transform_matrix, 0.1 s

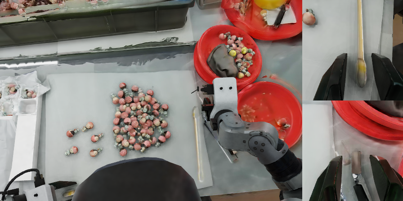R 269 -198 31, 65 -10 -75, -15 -99 0, 32. L 105 184 15, 9 -81 -58, -99 -12 0, 29. Camera 98 -4 675, 29 -5 -95, -17 -99 0
right matrix: 0.745 -0.150 0.649 0.269 -0.115 -0.989 -0.096 -0.198 0.656 -0.003 -0.754 0.031; gripper: 0.032
left matrix: 0.070 -0.993 0.094 0.105 -0.573 -0.117 -0.811 0.184 0.817 0.003 -0.577 0.015; gripper: 0.029

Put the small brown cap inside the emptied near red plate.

right matrix: 0.749 -0.152 0.645 0.268 -0.116 -0.988 -0.097 -0.198 0.652 -0.002 -0.758 0.017
left matrix: 0.069 -0.993 0.093 0.105 -0.574 -0.116 -0.811 0.185 0.816 0.002 -0.578 0.014; gripper: 0.030
